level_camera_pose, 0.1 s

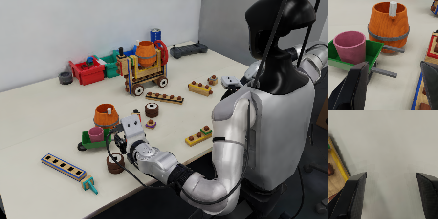R 230 577 868, -58 82 -3, -22 -12 97, 44. L -121 525 637, -47 19 86, 88 -2 48, 45. Camera 625, 0 57 82, 100 0 0
R557644467442582497478488597044 L470631409453519586588498548045

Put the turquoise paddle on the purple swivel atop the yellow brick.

R556643478424564514505484599045 L466635397443521579581498559046
